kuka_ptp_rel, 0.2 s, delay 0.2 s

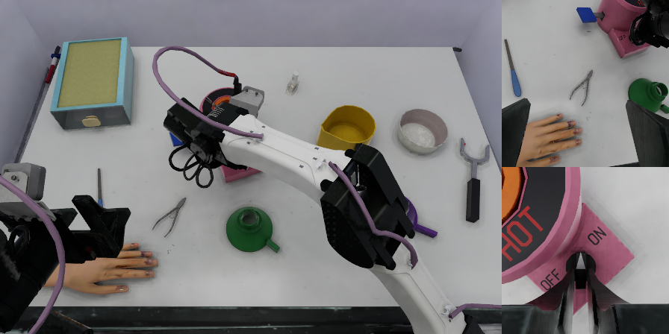R joints 51 140 121 -58 42 69, 392 32 61, 65 -30 -70, -41 -91 1, 10. L joints -24 17 36 -40 -10 -20, 186 250 214, 92 -19 -34, -10 -96 26, 93. Camera -35 16 727, 51 -1 -86, -1 -100 1

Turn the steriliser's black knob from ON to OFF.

R: PTP_REL {A1 -0.39, A2 -4.05, A3 -7.78, A4 8.83, A5 -2.40, A6 -8.04}
R: GRIP(7.8)
